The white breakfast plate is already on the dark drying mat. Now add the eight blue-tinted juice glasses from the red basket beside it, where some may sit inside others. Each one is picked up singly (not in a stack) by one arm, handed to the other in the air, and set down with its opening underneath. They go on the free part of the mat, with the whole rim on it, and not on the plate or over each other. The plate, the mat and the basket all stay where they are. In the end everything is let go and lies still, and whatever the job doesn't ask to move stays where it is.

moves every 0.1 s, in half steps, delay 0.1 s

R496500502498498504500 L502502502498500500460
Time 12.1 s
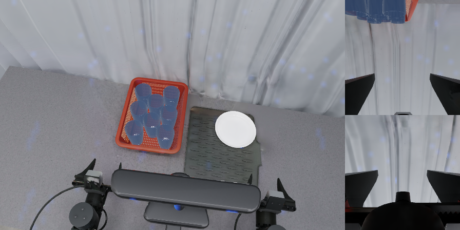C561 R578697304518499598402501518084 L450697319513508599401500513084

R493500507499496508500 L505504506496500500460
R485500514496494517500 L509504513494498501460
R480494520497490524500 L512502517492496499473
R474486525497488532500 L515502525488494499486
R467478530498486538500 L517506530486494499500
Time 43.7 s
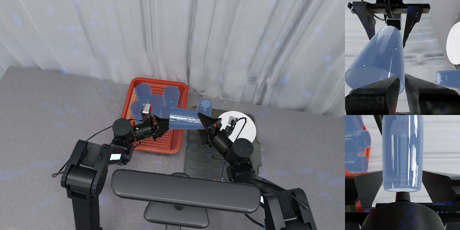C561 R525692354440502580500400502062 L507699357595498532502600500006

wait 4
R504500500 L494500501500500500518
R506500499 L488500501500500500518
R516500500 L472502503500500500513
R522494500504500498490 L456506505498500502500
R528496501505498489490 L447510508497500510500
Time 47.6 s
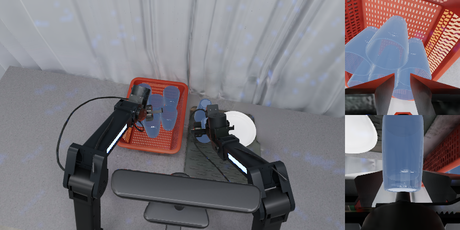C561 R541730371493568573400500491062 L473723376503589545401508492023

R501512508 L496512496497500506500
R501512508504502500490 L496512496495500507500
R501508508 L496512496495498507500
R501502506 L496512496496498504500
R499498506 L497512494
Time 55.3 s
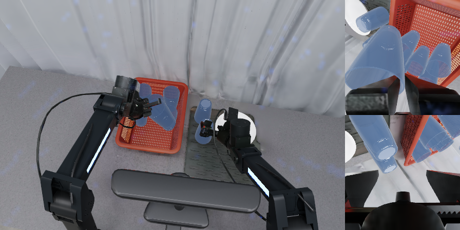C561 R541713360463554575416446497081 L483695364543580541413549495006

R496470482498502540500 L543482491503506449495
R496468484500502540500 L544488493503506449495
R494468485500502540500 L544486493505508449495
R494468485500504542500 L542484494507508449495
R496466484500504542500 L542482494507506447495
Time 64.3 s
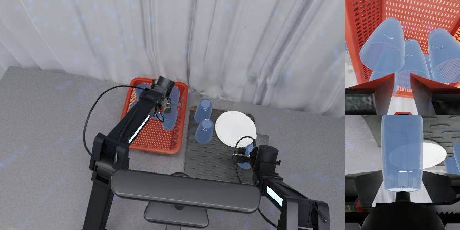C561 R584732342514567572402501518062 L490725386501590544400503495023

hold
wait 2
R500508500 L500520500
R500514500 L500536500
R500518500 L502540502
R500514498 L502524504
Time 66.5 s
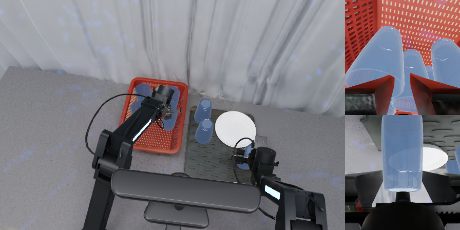C561 R584736342514567573402501518062 L490737386500590544400503495023

R500500500500498502522 L500500500500500500477
R498500500500500502518 L500500500500500500490
R498504496 L500500500500500500495
R498504496 L500500500500500500495
R498502498 L500500500500500500495
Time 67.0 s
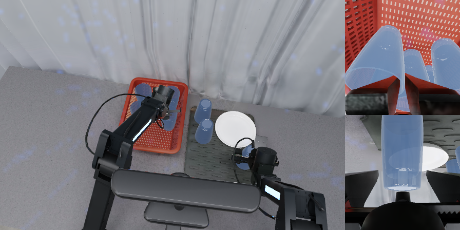C561 R585736342514567573402501518081 L490737386500590544400503495007

R500502498
hold
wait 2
R500486500 L500490500
R500474500 L500480500
R496458500500500504500 L500452498
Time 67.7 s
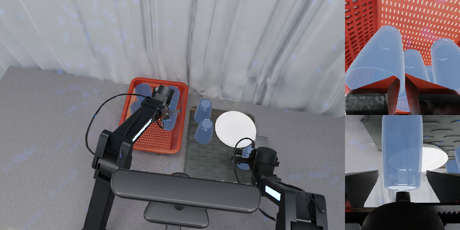C561 R585734342514567573402501518081 L490736385500590543400502495007

R492452499501498506500 L500426500
R484448500501498514500 L502400498501500494495
R478450500500498520500 L503392494501502490495
R472456501501498530500 L508402485500502480495
R466466502502498534500 L512412479499502474495
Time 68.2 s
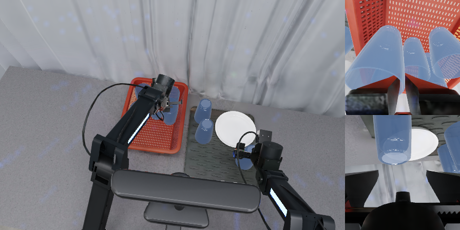C561 R581722343505566575402489517081 L492717385505590544400508496007

R476482501501500524500 L508444485498502480495
R474482503503500526500 L512450483499504474495
R466476506504498534500 L518448476498504464495
R459466508506498540500 L521436474501504454495
R459466508506498540500 L524434477503504449495
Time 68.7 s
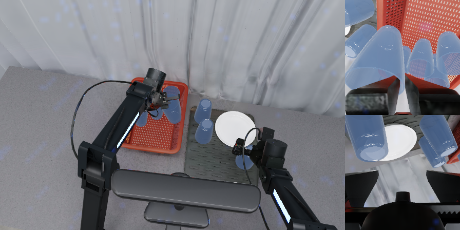C561 R574718343490565576407467516081 L493708380522588541404526497007

R458468506506498540500 L526448477503506449495
R459466508506498542500 L528458475503506449495
R461462510506498542500 L528466475503506449495
R461464508506498542500 L528470477503506449495
R461462508508498541500 L528474477505506447495
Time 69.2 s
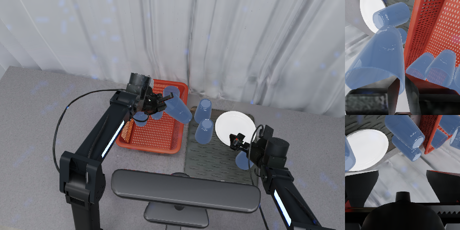C561 R564711345468554578425435514081 L497702373556573539421562497007

R459462508508498541500 L528476477505508447495
R459464508506498540500 L528472477505508447495
R459464508506498540500 L528470477507508449495
R459466508506498542500 L526470475507508449495
R461464508508498541500 L526468475507508447495
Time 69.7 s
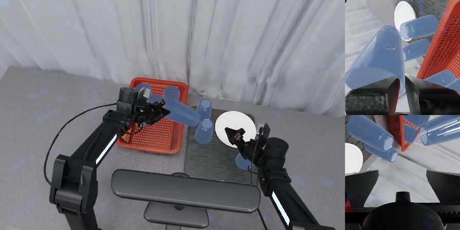C561 R556705346454539580447416511081 L501703367577552537445584497007

R461462508508496541500 L524468475507508447495
R461460508508496539500 L521466474507508449495
R458462506508498539500 L519468474507508451495
R458462506508498539500 L519472472505508451495
R457464509506498538500 L516472476506508457495
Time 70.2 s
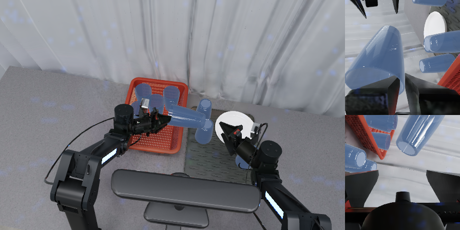C561 R546698348443518580476403506081 L505702361591520536480598497007

R455464511506500534500 L514470478506508463495
R451472515505500526500 L510472481507506475495
R454480517504502518500 L506476485506506483495
R465484516505502512500 L505480489505504491495
R473486515505504506500 L503486494506502495495
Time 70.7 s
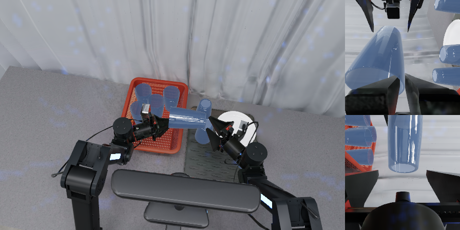C561 R534693350439504579498400503081 L507700358594500535501600498007

R477490514 L503490494506502497495
R477494512 L502490496
R483498510 L502490496
R487500509500502500500 L502490496
R489500509 L502490496
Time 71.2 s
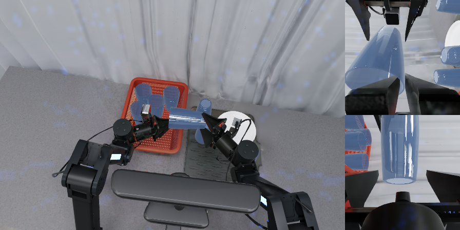C561 R528691353440502580500400502081 L507700358594499534502600498007

R487500507 L502490496
R487500507 L502492498
R489500507 L502494498
R495502507
R498500504
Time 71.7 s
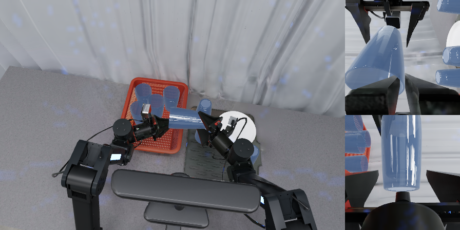C561 R525691354440502580500400502081 L507699357594498534502600500007

hold
hold
hold
R500500502502500500460
R500500502502500500460
R500498500502500500460
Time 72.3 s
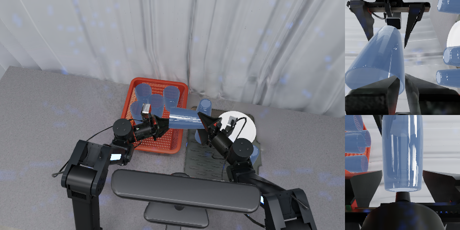C561 R525691354440502580500400502062 L507699357594498534502600500007

R498500500500500500460
R500500500500500500460
R500500500500500500460
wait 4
R502500500 L494500501500500500518
R504500500 L488500501500500500518
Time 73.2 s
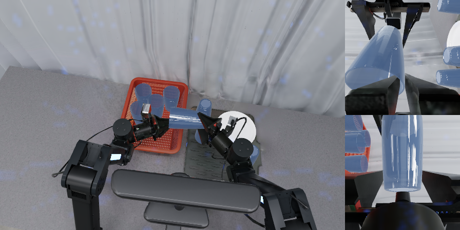C561 R525692354440502580500400502062 L507698357594497534503600500010

R516500498500500498490 L470502505500502502513
R524500497 L453510509
R532504495503498490490 L441516514499502510500
R535510492502498482490 L440520518502502518500
R533514490501496472490 L448526522505504528500
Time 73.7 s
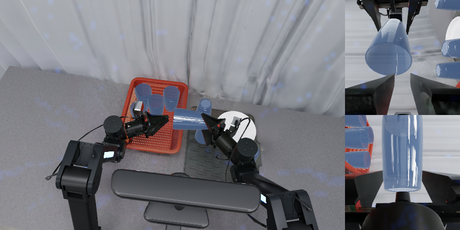C561 R531693354441506580494400503062 L497698360595501532498600504023

R529522489500496464490 L456534525506506534500
R527528491500496458490 L465540526506510538500
R525528491501496456490 L468544523506510540500
R525530493501496454490 L470546521508510541500
R525530493501496454490 L470548521509510543500
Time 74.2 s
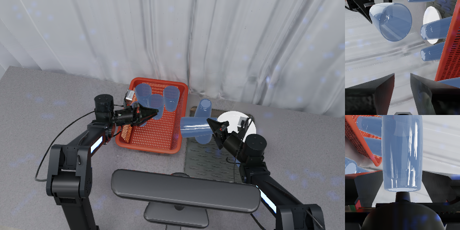C561 R537699352443524579467406504062 L489701367594521528474596513023

R527530493501496454490 L466550522509508543500
R530528495501496454490 L466548520509508543500
R530528495501498454490 L466548522509508543500
R530526495501498454490 L466546522507508544500
R532526495501498454490 L466544522506508542500
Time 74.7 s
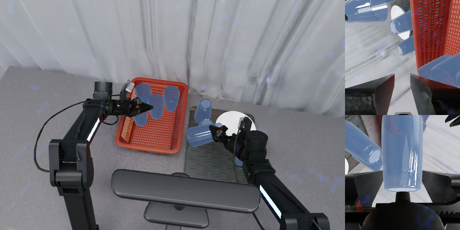C561 R544707350455546576432426504062 L482708376582550527444578528023

R532526495503496453490 L464544522506508542500
R532526495501496454490 L464544522506510542500
R530524497501496454490 L464542520507510544500
R528524497501496454490 L464542520507508544500
R528524497501496454490 L464542522506508542500
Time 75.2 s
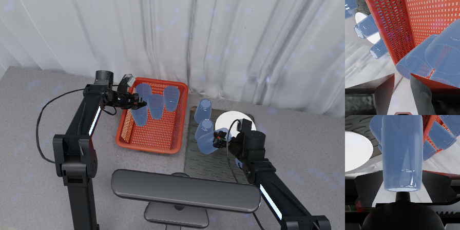C561 R551714348472560575410456502062 L474714384564571530424552539023

R530526497501498454490 L466542522506510542500
R532526497501498454490 L466540520506510542500
R530532497502498458490 L466540520506508542500
R528540495500498460490 L466540522506508542500
R516524498501500476490 L477532508501506526500
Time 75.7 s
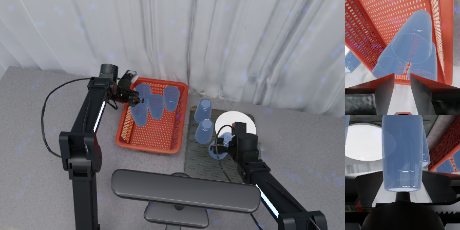C561 R557720347491567573401486500062 L468718391543583534415524548023

R510518503505500485490 L480528502498504520500
R509518505505500489490 L482524502498504518500
R508524503503500490490 L482526504498502518500
R506514503503500492490 L486526499497502512500
R504510504 L492522497495502509500
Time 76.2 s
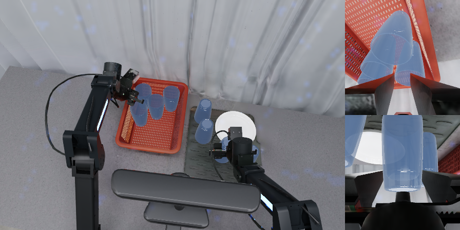C561 R559727346499568573400499499062 L464721395530588537415507551023

R502510504 L492520497495502509500
R502512504 L491520495495502509500
R502510504 L493522493495500507500
R502510504 L493522495495500507500
R502506504 L493520495494500505500
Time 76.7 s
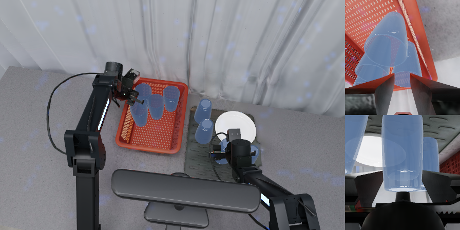C561 R559731346499568573400500498062 L463722396526589538415503552023

R502500504 L493518495494500503500
R502496504 L495516492494500503500
R502496504 L497518492494500503500
R502496502 L495518492494500503500
L497518492494500501500
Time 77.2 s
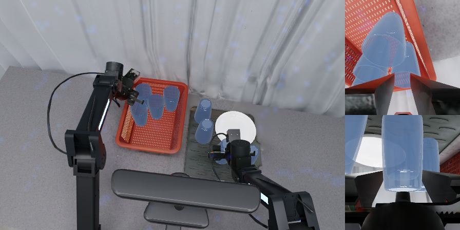C561 R559731347499568574400500498062 L462722396525589539415501552023

L497514492
L499508494
L500504496
hold
hold
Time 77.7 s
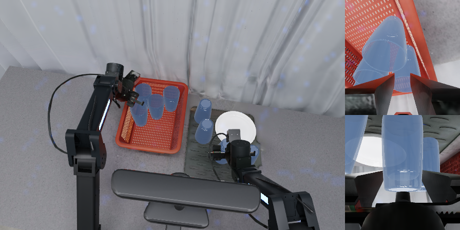C561 R559731347499567574400500499062 L462724395525590537415502552023

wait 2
R500508500 L500520500
R500516502 L500536500
R500518500 L500536502
R500512500 L503520506
R500508502 L503514506
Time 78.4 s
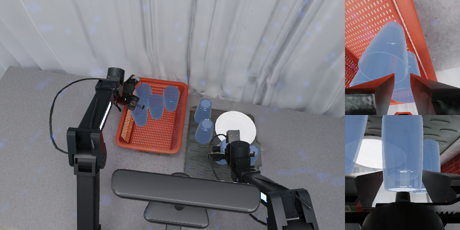C561 R559733347499567574400500499062 L462731395525590535415503552023

R500510500 L501516506
R500510500 L500518504
R500510500 L500516504
R500510500 L500512504
R500510500 L500512504
